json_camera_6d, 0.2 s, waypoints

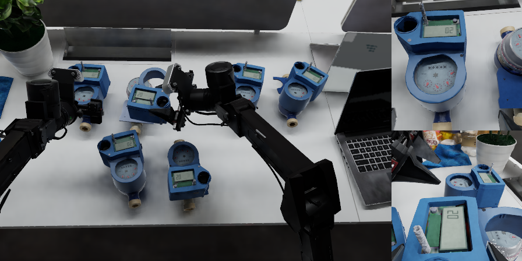R -99 -78 836, -95 -4 31, 19 -85 48, 69. L -301 -73 857, 6 -33 94, 99 11 -3, 87. Camera 871, 4 -50 -87
{"right": {"position": [-0.099, -0.078, 0.836], "rotation": [-0.249, -0.519, -0.818, 0.193, -0.854, 0.483], "gripper": 0.069}, "left": {"position": [-0.301, -0.073, 0.857], "rotation": [0.098, -0.937, -0.337, 0.993, 0.113, -0.025], "gripper": 0.087}}

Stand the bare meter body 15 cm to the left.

{"right": {"position": [-0.103, -0.080, 0.841], "rotation": [-0.241, -0.510, -0.826, 0.194, -0.859, 0.474], "gripper": 0.048}, "left": {"position": [-0.302, -0.073, 0.857], "rotation": [0.097, -0.937, -0.337, 0.993, 0.112, -0.025], "gripper": 0.088}}
